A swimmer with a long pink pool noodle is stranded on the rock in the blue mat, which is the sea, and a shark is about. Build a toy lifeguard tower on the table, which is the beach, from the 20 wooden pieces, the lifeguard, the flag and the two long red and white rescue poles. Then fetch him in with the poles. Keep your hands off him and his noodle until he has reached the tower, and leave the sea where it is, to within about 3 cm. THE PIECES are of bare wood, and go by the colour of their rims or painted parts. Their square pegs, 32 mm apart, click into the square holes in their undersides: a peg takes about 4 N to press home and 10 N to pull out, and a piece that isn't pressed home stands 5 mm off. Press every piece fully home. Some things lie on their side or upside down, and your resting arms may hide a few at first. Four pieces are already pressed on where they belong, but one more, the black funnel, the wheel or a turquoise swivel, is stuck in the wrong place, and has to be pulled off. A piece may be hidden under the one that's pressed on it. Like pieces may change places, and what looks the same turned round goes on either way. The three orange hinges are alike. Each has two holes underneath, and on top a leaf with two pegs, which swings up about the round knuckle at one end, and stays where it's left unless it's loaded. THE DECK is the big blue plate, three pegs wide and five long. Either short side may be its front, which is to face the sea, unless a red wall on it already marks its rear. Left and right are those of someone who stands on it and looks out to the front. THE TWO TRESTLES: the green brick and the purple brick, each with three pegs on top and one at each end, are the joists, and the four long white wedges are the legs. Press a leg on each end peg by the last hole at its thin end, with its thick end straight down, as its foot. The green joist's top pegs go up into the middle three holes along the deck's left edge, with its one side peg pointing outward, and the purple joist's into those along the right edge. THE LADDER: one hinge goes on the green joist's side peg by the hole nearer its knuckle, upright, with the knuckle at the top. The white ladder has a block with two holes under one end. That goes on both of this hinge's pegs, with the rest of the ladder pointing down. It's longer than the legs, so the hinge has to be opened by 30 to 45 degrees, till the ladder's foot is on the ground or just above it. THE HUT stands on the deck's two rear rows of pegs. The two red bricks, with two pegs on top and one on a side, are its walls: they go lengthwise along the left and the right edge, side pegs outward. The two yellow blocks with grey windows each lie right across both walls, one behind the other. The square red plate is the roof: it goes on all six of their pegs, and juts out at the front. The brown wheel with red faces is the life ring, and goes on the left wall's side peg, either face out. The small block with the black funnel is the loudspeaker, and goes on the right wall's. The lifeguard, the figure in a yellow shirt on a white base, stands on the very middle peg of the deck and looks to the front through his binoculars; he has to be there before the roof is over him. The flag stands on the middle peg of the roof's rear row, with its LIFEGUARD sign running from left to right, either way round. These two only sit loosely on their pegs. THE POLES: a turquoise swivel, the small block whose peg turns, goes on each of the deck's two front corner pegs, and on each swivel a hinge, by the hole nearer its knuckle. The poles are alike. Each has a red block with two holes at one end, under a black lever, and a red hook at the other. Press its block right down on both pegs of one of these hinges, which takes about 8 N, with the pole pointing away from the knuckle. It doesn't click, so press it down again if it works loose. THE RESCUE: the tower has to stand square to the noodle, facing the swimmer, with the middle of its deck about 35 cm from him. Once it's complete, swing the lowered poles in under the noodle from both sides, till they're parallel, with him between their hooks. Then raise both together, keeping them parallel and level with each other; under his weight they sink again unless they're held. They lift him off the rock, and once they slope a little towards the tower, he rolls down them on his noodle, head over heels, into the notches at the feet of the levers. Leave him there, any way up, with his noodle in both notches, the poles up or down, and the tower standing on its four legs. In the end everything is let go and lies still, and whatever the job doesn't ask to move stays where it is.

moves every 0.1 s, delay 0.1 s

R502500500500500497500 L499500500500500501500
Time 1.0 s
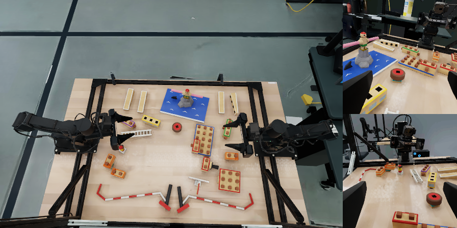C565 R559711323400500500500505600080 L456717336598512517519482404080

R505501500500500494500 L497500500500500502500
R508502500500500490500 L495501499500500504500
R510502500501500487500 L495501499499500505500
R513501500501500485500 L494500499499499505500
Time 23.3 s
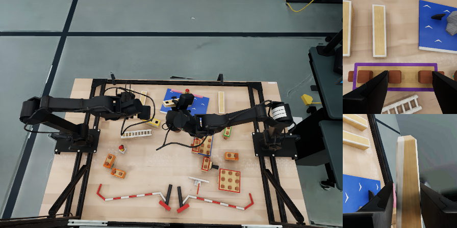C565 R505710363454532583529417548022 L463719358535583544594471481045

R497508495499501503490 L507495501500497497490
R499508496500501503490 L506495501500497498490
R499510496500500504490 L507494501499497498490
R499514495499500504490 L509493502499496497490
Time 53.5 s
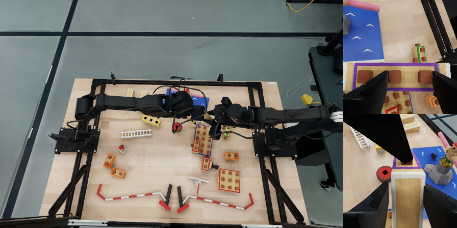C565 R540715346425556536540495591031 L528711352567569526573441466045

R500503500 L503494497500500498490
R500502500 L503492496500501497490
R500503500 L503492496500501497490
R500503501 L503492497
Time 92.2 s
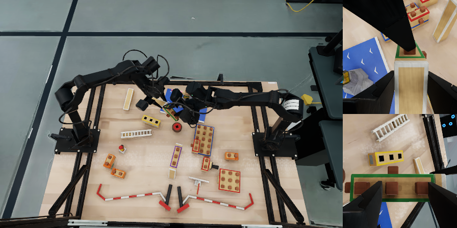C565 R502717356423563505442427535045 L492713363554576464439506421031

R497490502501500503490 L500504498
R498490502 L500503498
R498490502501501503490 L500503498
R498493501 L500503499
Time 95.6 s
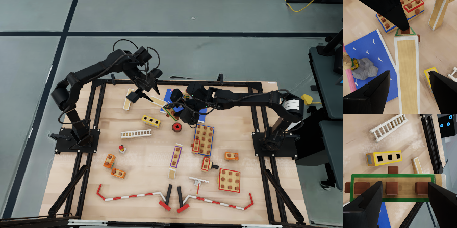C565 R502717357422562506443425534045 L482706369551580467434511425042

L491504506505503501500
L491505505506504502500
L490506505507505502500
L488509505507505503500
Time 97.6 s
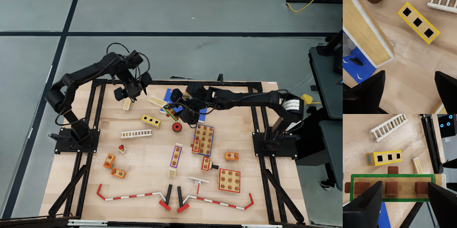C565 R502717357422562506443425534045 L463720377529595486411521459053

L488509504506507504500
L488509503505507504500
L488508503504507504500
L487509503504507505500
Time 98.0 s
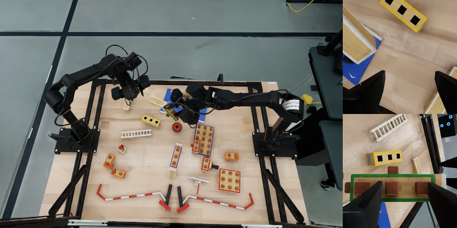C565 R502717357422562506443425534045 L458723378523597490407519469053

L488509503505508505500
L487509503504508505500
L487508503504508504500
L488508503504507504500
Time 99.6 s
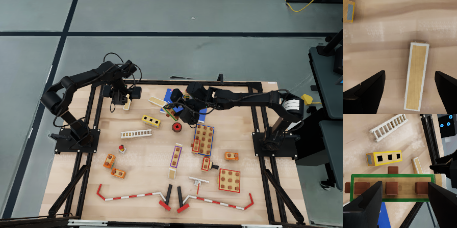C565 R502717357422562506443425534045 L442735381501600502400501507053

L497504500
L498505500500501501500
L497507500500502501500
L498506500
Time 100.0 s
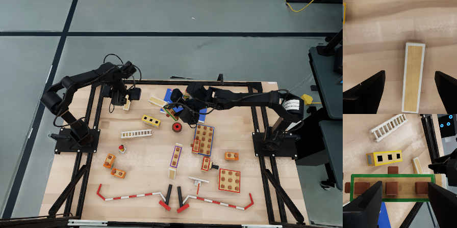C565 R502717357422562506443425534045 L441737381500600503400500509053

L498505500500501501500
L498505500
L498505500501501501500
L498505500
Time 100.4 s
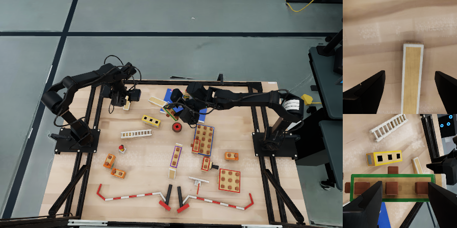C565 R502717357422562506443425534045 L440739381499600503401499511053

L498505500500501501500
L498504500500502501500
L498504500
L498504500
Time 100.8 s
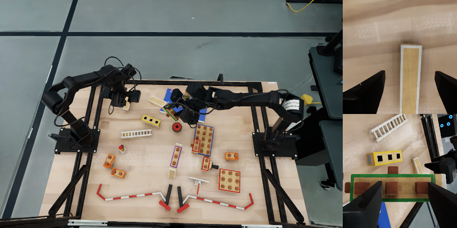C565 R502717357422562506443425534045 L439741381498600504401498513053

L498505500500501501500
L498505500
L498503500
hold
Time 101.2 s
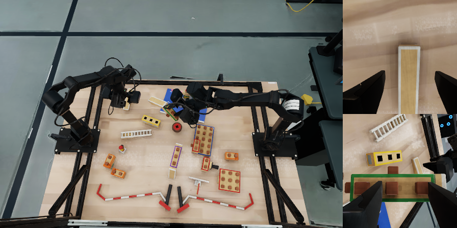C565 R502717357422562506443425534045 L439743381497600504401497514053

hold
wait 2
L500506500
L500511500
L501512500
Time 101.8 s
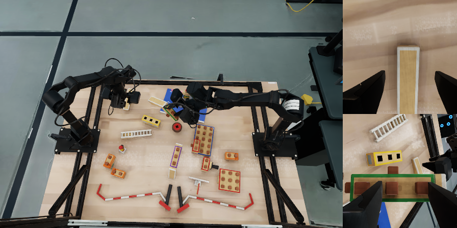C565 R502717357422562506443425534045 L438744381497600504401497514053

L500507500
L500507500
L500509500
L500509500500501501500
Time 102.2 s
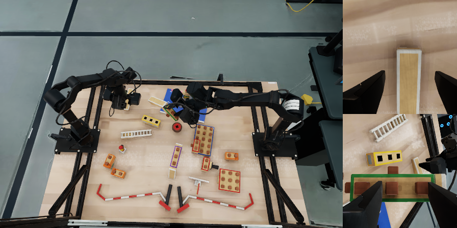C565 R502717357422562506443425534045 L439748381497600504401497514053

L500508500
L500507500
L500506500
L500505500
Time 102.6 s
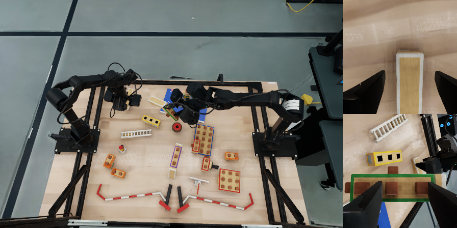C565 R502717357422562506443425534045 L439751381496600504401496515053

L500505500
L500505500
L500505500
L500505500
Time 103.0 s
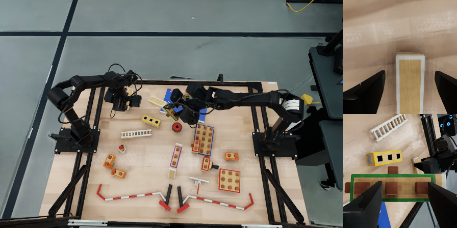C565 R502717357422562506443425534045 L439753381496600504401496515053

L500505500
L500505500
L500505500
L500505500
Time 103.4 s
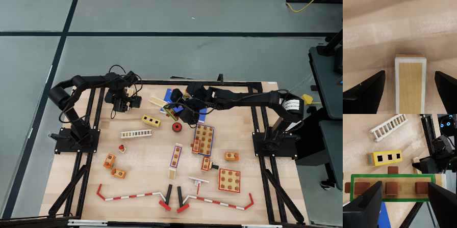C565 R502717357422562506443425534045 L439755381496600504401496515053

L500505500
L500505500
L500504500
L500502500500500500460
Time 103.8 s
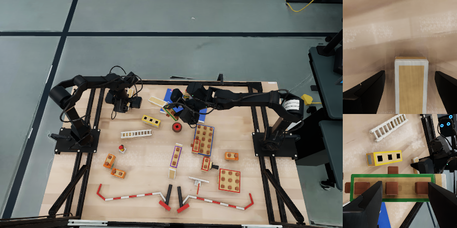C565 R502717357422562506443425534045 L439756381496600504401496515053

L500501499500500500460
L500501500500500500460
L500500500500500500469
L500500499500500500469
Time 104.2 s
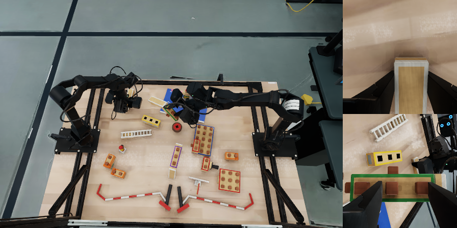C565 R502717357422562506443425534045 L439757381496600504401496515031

L500500500500500500469
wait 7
R499500500497502499490 L500494500
R500501501494505499490 L500488500
R500500501496505499490 L500490500
R500500501496505500490 L500490499
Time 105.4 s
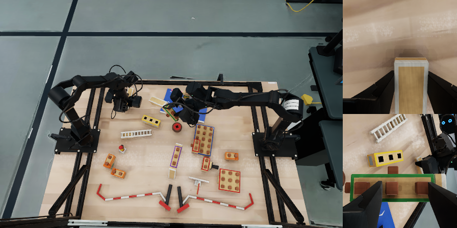C565 R502717357423563506444428540045 L439754381496600504401496515031

R499499500495505500490 L501487500
R499500500494506500490 L501485501501499499490
R499500501494506499490 L500486500
R499500501493508499490 L503487500500496498490
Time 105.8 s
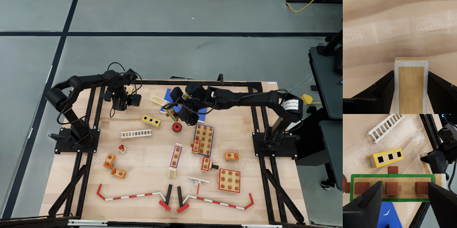C565 R502717357424564508447431549045 L439749381497600504401496514031

R500500501491510500490 L506486499500493496490
R500500502491510500490 L507486499500491495490
R499500502490510500490 L508487499500490495490
R499500502490512500490 L509488499500489494490
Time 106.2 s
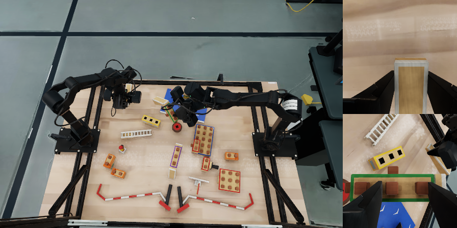C565 R502718357425566510455439565045 L441744381502600504400502503031

R500499501492510500490 L507491499500491495490
R499499501491510500490 L507491499499491495490
R499500501489512500490 L509490499499489494490
R500500502492510500490 L507492500499492495490
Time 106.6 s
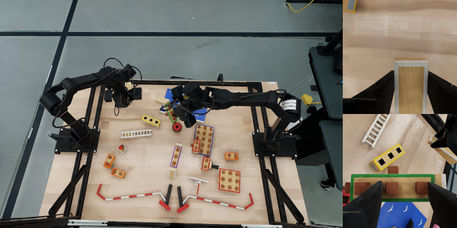C565 R502718358427567513464447577045 L444740381507600504401508491031

R500500502492510500490 L507492499499491495490
R500500501490512501490 L509490498499490494490
R499499501492509501490 L508492499499492495490
R499499501492510501490 L507493499498491495490
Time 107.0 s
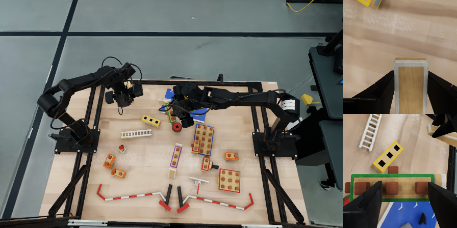C565 R502718358429569516478457588045 L447737380514599504404514477031

R500499502491512501490 L509490498498489493490
R500500501493510501490 L507492499499492495490
R500500501493510501490 L507492498499492495490
R500499502490512501490 L508490498497490494490
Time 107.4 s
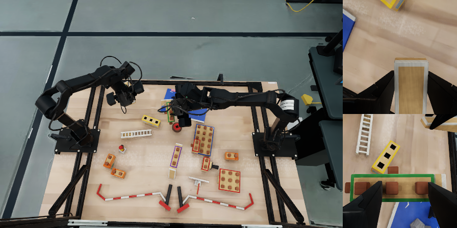C565 R502718359431570519491466594045 L450734380520598504408520466031

R500499502492510501490 L507492498498492495490
R500499502493510501490 L507492498498492495490
R500500502491512501490 L508491498497490493490
R499499501493510501490 L506493498497492495490
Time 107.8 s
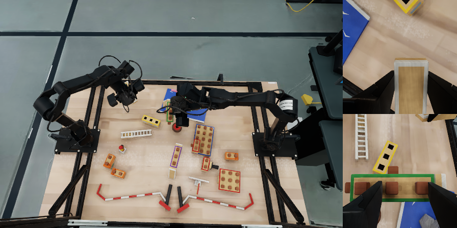C565 R502717359433571521506477597045 L452731379526596504415525454031

R500499501493510502490 L506492498497493495490
R500499501492513502490 L508490497496491493490
R500499501493510502490 L507492498497492495490
R500499501493510502490 L507492498496492495490
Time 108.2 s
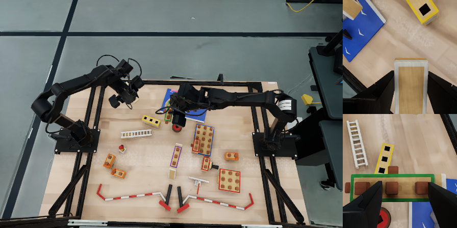C565 R502717359435572524523488597045 L455728378534594503424529442031

R501500502492512502490 L508490497495491494490
R500499501493510502490 L506492497496492495490
R500498501493510502490 L506491497496492494490
R500499501492513503490 L507490497495491493490
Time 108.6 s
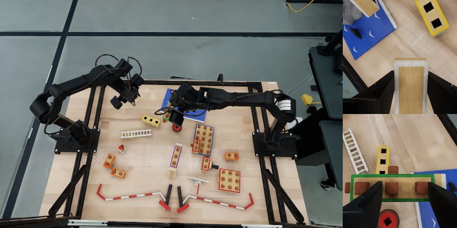C565 R502717359437573527536497593045 L458725377539592502433531433031

R501499501493511502490 L506492497496493495490
R500499501494510502490 L506492497495493495490
R500499501492512503490 L507489496494492494490
R501499502493511503490 L506491497495493495490
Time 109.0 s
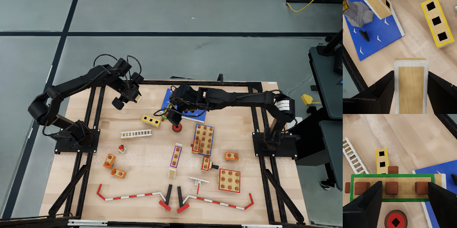C565 R502716359439574529550507586045 L460721376546589501442531424031

R501499501494511503490 L505491497495493495490
R500499501493512503490 L507489496494492494490
R500498501494510503490 L506491496495493495490
R500498501494510503490 L506490496495494494490
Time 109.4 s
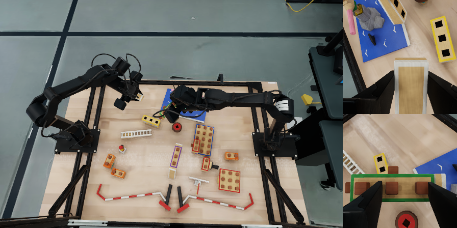C565 R502716360441574532563518575045 L463718375552585500454528416031

R501499501493512503490 L506489495494493494490
R501498501494511503490 L505491496494493495490
R501499501494511504490 L506491496494494495490
R500498502493512504490 L507489495493494494490
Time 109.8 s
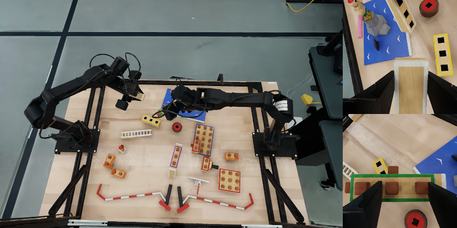C565 R502715360443574535573526563045 L465714373558582499464524410031

R500499501494511503490 L505490496493494495490
R501499501494511503490 L505490496493494495490
R501498501494512504490 L506488495492494494490
R500498501494511504490 L506490495493494495490
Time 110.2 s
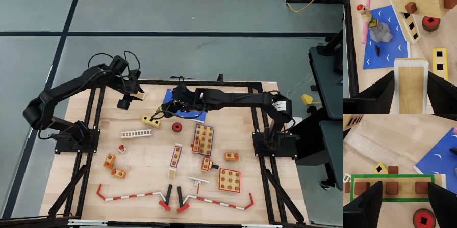C565 R502715360445575538580534549045 L467710372564577496473518405031

R501498501495511504490 L506490495493494495490
R501498501494512505490 L506489494492494494490
R501498501495511504490 L505490495493495495490
R501499501495510504490 L505491494493496496490
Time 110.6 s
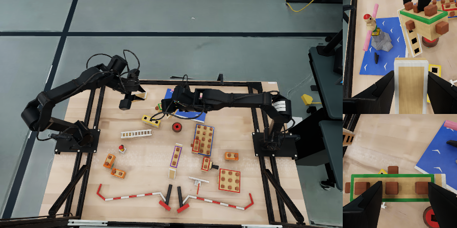C565 R502714361447575541585543532045 L469706370570572494482509402031

R501499500495510504490 L506491494493496495490
R501498500494511505490 L506491494492495495490
R500498500497507503490 L504495496495497497490
R500499501498506502490 L504496496496498498490
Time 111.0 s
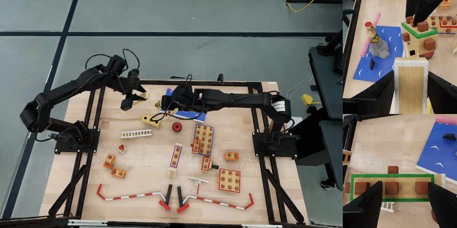C565 R502713361449575543586549516045 L471703368574567492489500401031

R500499501497506503490 L505496496495498497490
R501498500496507503490 L506494496494497497490
R501498500497507503490 L505495496494497497490
R500498500498506503490 L504496496496498498490
